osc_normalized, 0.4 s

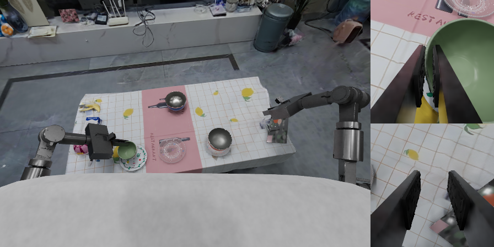R 560 -405 165, 38 32 -87, 54 -84 -7, 27. L 425 299 77, 25 -66 -71, -90 -43 9, 6. Base. Camera 64 -1 883, 51 0 -86, 1 -100 0

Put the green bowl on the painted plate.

[0.000, 0.000, 0.000, 0.000, 0.000, 0.000, 0.41, -0.073, -0.055, 0.006, -0.012, -0.002, -0.088, 1.00, 0.000, 0.000, 0.000]
